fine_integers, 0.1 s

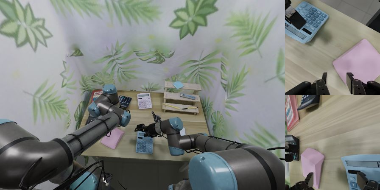R 328 58 95, 13 66 -74, -11 -73 -67, 83. L 388 202 113, -16 -11 -98, -51 86 -1, 41. Camera -65 48 986, 63 0 -77, 3 -100 2
32786,5846,9528,-24028,1957,-994,8284,38848,20205,11311,7761,-28510,953,4065

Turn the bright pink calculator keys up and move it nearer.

32848,17222,9272,-22982,3849,-1739,8758,38087,29249,8372,13362,-26133,1735,3988
